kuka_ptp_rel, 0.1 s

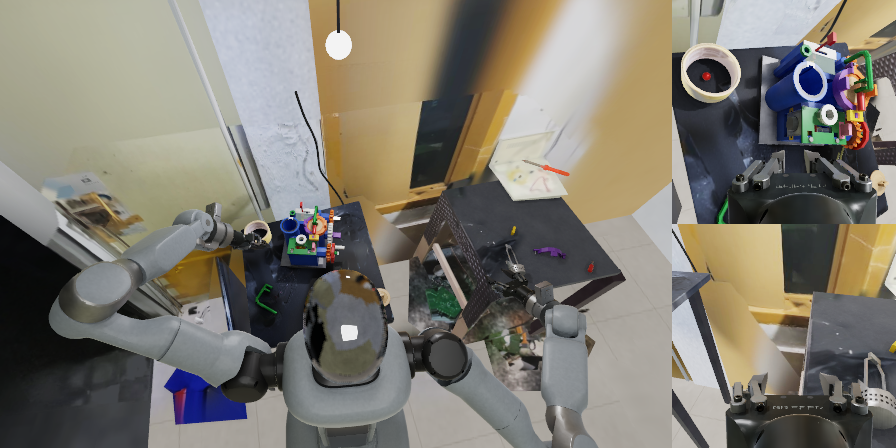R joints -133 45 91 104 44 -16 -46, 311 -560 91, 80 21 -56, 27 -96 4, 64. L joints 85 46 -25 -109 -150 41 13, 436 231 195, 22 -50 -84, -10 -87 49, 24. Camera -173 16 1247, 54 -3 -84, -8 -100 -2

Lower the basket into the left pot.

R: PTP_REL {A1 0.17, A2 0.01, A3 0.20, A4 -1.38, A5 0.86, A6 -1.07, A7 0.48}
R: GRIP(63.7)
L: GRIP(25.0)
